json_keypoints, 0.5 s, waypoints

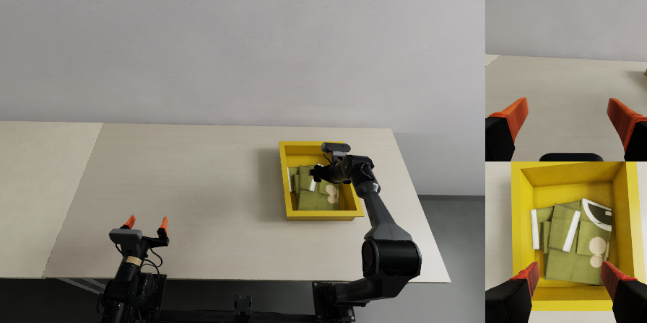R 369 -285 187, 41 6 -91, 2 -100 -6, 78. L 178 298 173, 97 -3 -23, -2 -100 7, 100. Camera -138 0 996, 56 1 -83, 5 -100 2
{"right": {"points": [320.0, -292.1, 295.9, 367.9, -235.7, 189.4, 370.0, -333.7, 183.8]}, "left": {"points": [61.4, 301.4, 200.8, 177.2, 237.8, 177.4, 179.2, 357.3, 169.4]}}

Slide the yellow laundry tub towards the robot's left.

{"right": {"points": [376.0, -299.1, 230.1, 410.5, -234.1, 132.8, 412.2, -274.5, 116.3]}, "left": {"points": [61.4, 301.4, 200.9, 177.2, 237.8, 177.4, 179.2, 357.3, 169.5]}}
